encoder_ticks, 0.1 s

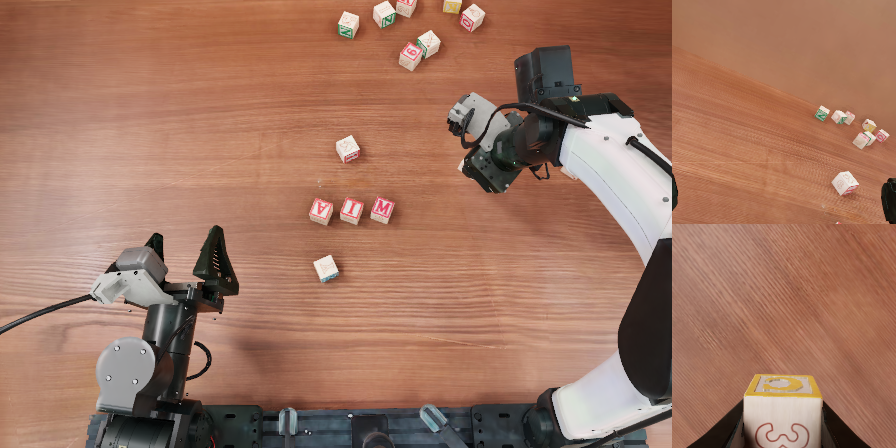R joints 5 104 72 -42 -14 -42, 384 -174 79, 24 26 -94, 75 -66 1, 29. L joints -8 1 1 -6 -3 -23, 240 227 177, 99 -7 -9, -3 -92 39, 91. Camera 64 30 783, 30 1 -95, -1 -100 -2
2102,3226,2862,1575,1886,1571,29,1960,2055,2054,1982,2011,1792,91

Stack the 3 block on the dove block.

2234,3308,3005,1536,1932,1728,25,1960,2055,2054,1982,2011,1792,91
